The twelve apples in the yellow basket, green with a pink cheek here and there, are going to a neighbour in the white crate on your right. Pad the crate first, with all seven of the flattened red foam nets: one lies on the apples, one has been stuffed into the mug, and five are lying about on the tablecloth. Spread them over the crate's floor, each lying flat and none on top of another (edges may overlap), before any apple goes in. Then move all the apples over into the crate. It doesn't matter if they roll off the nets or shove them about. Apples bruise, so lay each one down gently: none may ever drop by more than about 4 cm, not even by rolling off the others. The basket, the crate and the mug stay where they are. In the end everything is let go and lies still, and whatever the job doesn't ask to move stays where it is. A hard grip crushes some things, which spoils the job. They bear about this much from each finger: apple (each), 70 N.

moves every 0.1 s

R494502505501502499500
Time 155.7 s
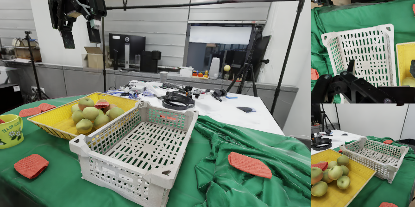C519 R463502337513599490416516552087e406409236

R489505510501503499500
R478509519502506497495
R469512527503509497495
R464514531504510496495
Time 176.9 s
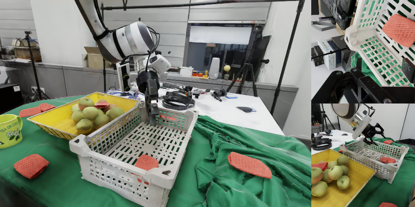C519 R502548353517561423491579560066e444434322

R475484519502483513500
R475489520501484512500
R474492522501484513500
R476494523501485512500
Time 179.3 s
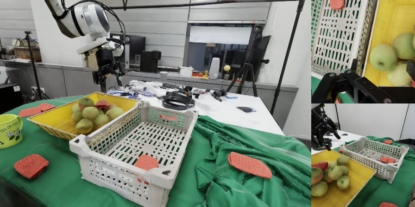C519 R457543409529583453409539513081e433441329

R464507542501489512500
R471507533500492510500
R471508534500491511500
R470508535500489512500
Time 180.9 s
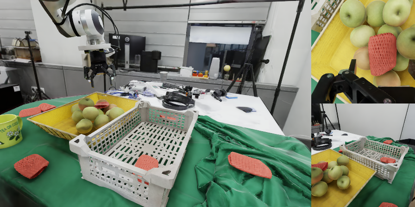C519 R440547431520590462403514480083e429461339

R488511509502492509500
R490509508502495507500
R491508506502497506500
R491507506502498505500
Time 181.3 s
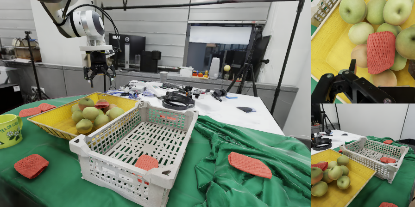C519 R439548432519591463404510475083e430462340

R491506506502498505500
R491506506502499505500
R493505505502499503500
R496504503
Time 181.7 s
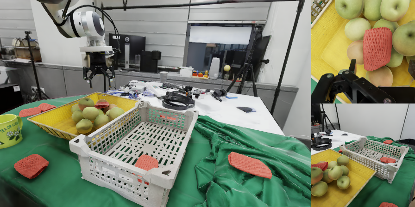C519 R437549433516592465404507474083e430462340

R499502501
hold
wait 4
R501498499
R501498499
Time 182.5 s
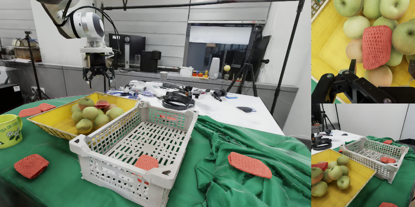C519 R437550433515593465404506474083e430462340

R501498499
R500498499
R500498499
R500498499
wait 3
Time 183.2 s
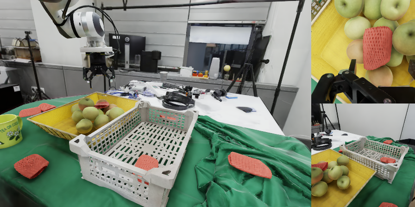C519 R437549433516593465404506474083e430462339

hold
hold
hold
R499510503501501501500
R499520505503502501500
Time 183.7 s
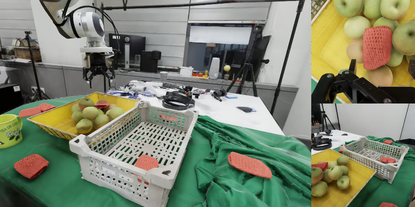C519 R437550433516593466404506474083e430462339

R500532505504502501500
R501539503504503501500
R501533501503504501500
R502529498502503501500
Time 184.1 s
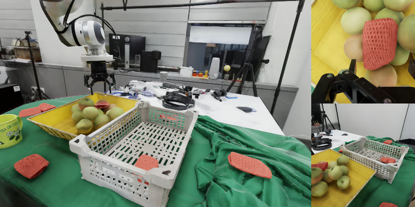C519 R437559434515594469404507474083e431462339

R501525498501503501500
R501522497
R500517498
R500515499
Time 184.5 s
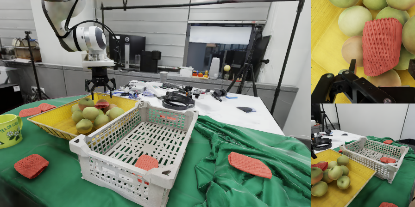C519 R438564433514594469403506475083e433462339

R500514500
R500514500
R500514500
R500514500
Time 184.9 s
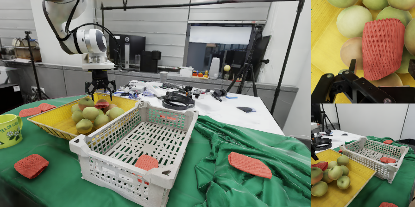C519 R438567432514594469403506475083e433462339

R500514500
R499511501
R499508502
R499506503
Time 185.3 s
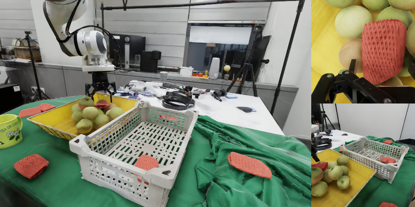C519 R438569431514594469403506476083e433462339

R499505504
R499505504
R499504504
R499503504
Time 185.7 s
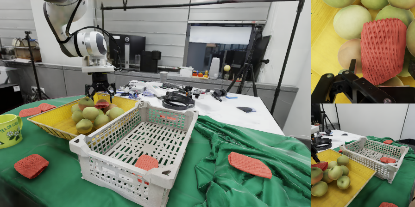C519 R438570431513594469403506477083e433462339

R500501504
R500501503500500499460
R501500502500500499460
R501500501500499499460
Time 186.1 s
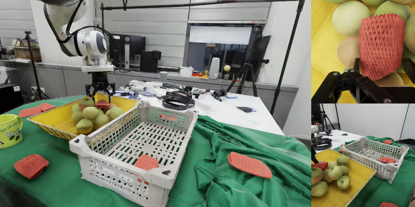C519 R437569433513595471403506477068e434463339

R503503497499499499460
R504505495498500499460
R504507494498500499460
R503507495498500499460
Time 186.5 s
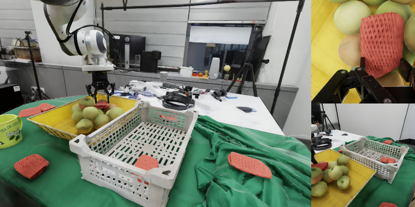C519 R438568433513595471403506477056e434463339

R502507495499500499460
R502507495
R501507495
R501507495
R501507495
R501507495
R501507495
R501507495
R501507495
R501507495
R501507495
R501507495
R501507495
R501507495
R501507495
R501507495
R501507495
R501507495
R502498497
R502490498
R502481499
R502473501
R501474501
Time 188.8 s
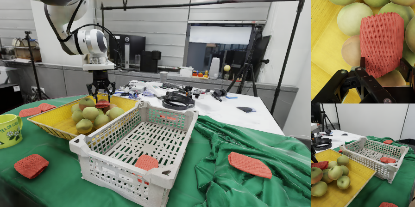C519 R439567433514594470403507477056e434463340

R499477500
R498482499
R497484497
R496485497
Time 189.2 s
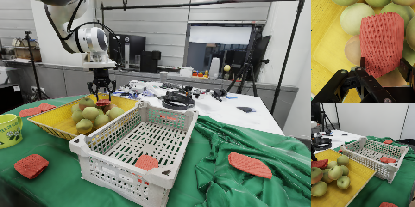C519 R440565434514594470403507478056e434463339

R496485497
R497486497
R498489498
R498494497
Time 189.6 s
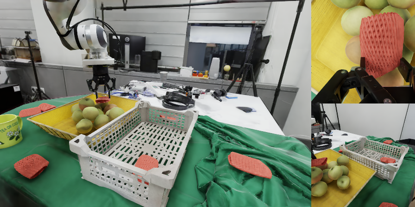C519 R439562434514594470403508478056e433462339

R498499497
R498502497
R499503497
R499502499
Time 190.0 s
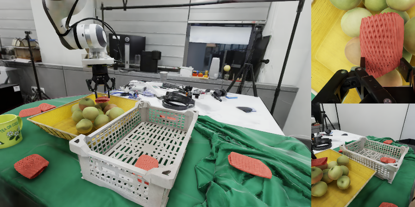C519 R439562433514594470403507477056e433461339

hold
hold
hold
hold
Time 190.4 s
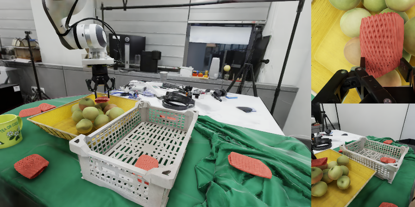C519 R438562433514594470403507477056e433461339

hold
hold
hold
hold
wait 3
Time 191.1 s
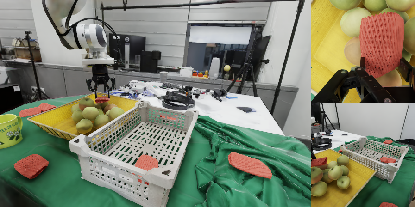C519 R439562433514594470403507477056e433460339

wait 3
R500488500
R500475500
R512472492500495501490
R525472482500489502490
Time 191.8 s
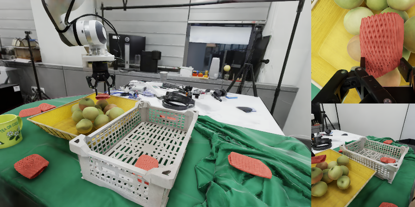C519 R440557434514595472404507474056e434457338

R534477473500486502490
R541483469501486502490
R543487466501485502490
R542489464502485501490
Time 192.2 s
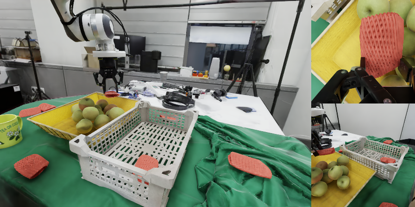C519 R452552427514596475407504462056e439446332

R528492472501488500490
R526493473501488500490
R526493474502487500490
R532493474502486500490
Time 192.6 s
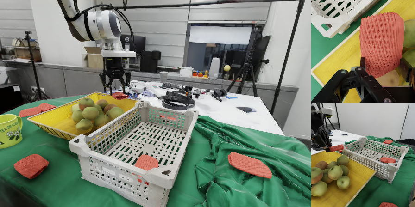C519 R462552420515596477412503453056e444438325

R525493479502489500490
R527493479502490500490
R529494479502489500490
R533494477503487500490
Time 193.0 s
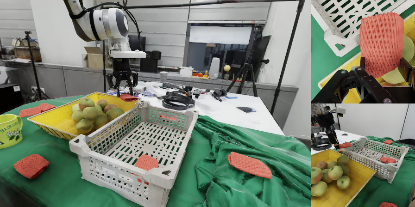C519 R472551413515597480416502446056e447433320

R525494483502490499490
R526495482502489500490
R527496482503487500490
R532497480503485500490
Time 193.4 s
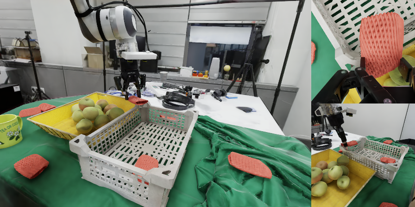C519 R482551406516597483421502439056e451429314

R525496485503488499490
R526498484502487500490
R526501484503486500490
R530504483503484500490
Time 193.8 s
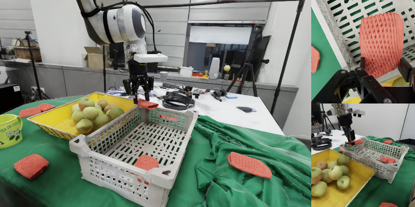C519 R492553400516598487428502431056e454426310

R523502488503487500490
R524506488503487500490
R525509488503485500490
R528513487503483500460
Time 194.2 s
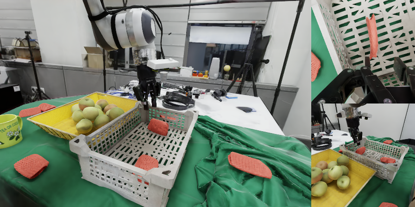C519 R501556393516598491436503423038e457425306

R521510491502486500460
R521515493502486500466
R500500500500500500472
R500500500500500500481
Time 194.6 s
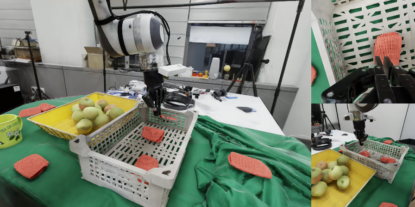C519 R507560388515599492442503419005e460425304

R497497505500500500490
R497497506
R497496507
R497496507e498500502
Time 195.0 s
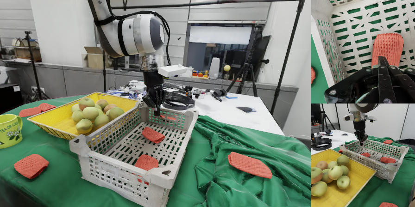C519 R506560387515599492441502419000e460425304

R497496507
R497496507500499500540
R497496507500499500540
R498496507500500500540
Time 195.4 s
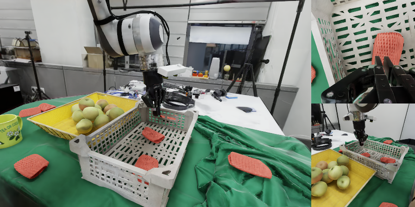C519 R506559388515599492442503419015e460425304

R499497505500500500540
R500498503500500500540
R501500501500500500540
R501501499499500500540
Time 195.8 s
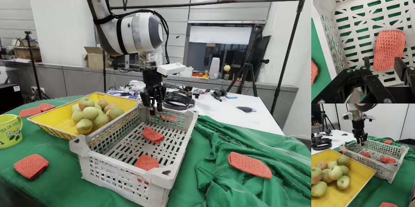C519 R506559389515599493442503419049e460425304

R500501499499500500540
R500501499499500500534
R500501500500500500526
R500501500500500500517
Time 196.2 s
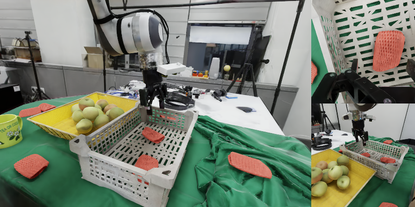C519 R506559389515599492442503419083e460425304

R500501500500500500509
hold
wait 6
R495509493502503504500
R489518485504506507500
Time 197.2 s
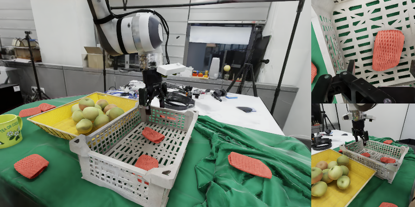C519 R505559388514599492440502420087e460425304

R488532484507509511500
R490539486509510513500
R494535491509508511500
R497533497507505507500
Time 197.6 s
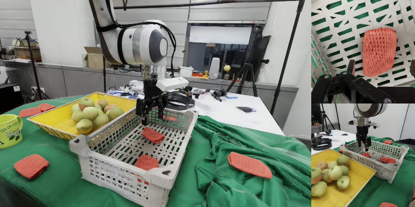C519 R503569383503600496433499426087e464428303

R498528502505502504500
R496524505504500502500
R497517507504500501500
R500514507504500500500
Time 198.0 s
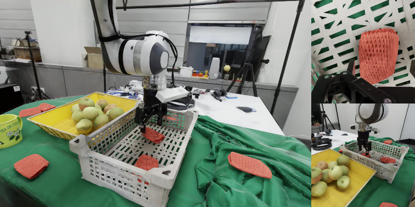C519 R501576382500600497432498427087e468431305

R502512507503500500500
R503512506503500499500
R504512506503500499500
R504513506503499499500
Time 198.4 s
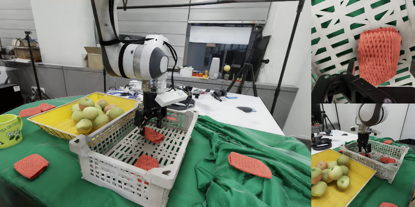C519 R501578383499600498432498427087e469433305

R505513505502499498500
R505511506502499498500
R505508506502499498500
R505506506503499498500
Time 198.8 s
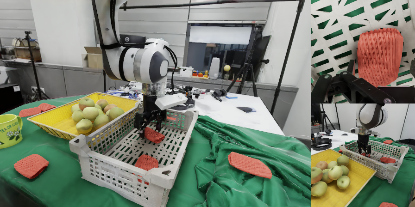C519 R500581383498600498431497427087e469434306

R505504506503499498500
R505503505502499498500
R505503505502499498500
R505503505502499498500
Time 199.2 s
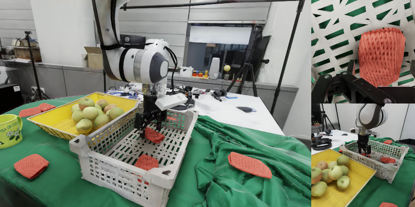C519 R501581383499600499432498427087e470434307

R504503504
R503502502
R502501501501500499460
R501500501500501499460
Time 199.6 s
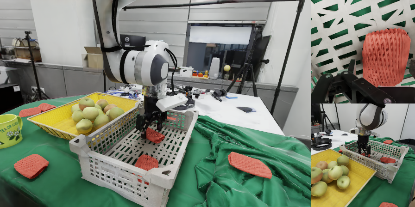C519 R502582384500600500433500426081e470435307

R500499500500501500460
R500499500500501500460
R499499500500501500460
R499499499500500500460
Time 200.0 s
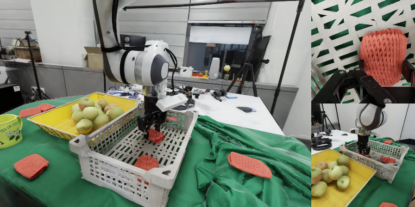C519 R502582384500600500432500427059e470435307

R499499499500500500460
R499499499500500500460
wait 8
R498489499
R497478498
R490475496500494500490
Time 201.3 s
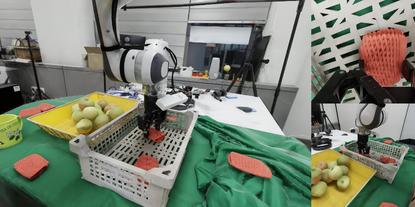C519 R502580385501600501432501426059e469434306

R483474491499487500490
R475481485498480501490
R472487480498477501490
R478492481498481501490
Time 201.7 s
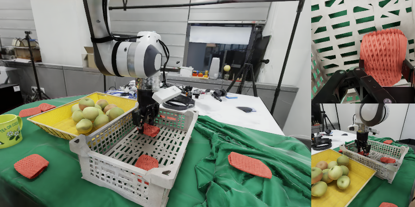C519 R495576384501600501445501417059e467430304

R482498482498482501490
R486501486499484501490
R488503489500485501490
R492504492501489501490
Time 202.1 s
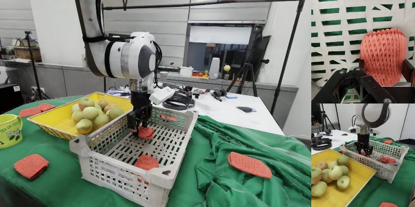C519 R490577380500600500457500410059e466429303

R496505495501493500490
R499506497501495500490
R500507498501497500490
R501509498
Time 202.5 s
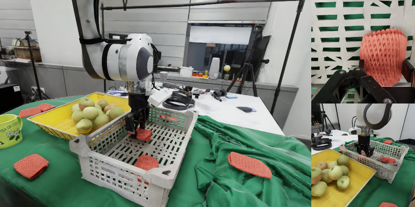C519 R489578379501600500460500408059e466429303

R502511499
R502509500
R502507501
R502505502
